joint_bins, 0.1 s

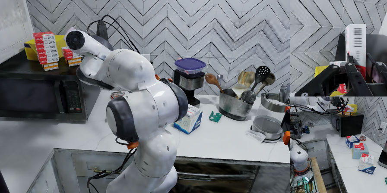R joints 25 -21 0 -118 -53 152 -37, 595 230 464, 91 0 -40, -40 -11 -91, 24. Camera -502 21 835, 86 -5 -51, -5 -100 1

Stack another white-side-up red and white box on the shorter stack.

133 143 125 148 151 127 103 1
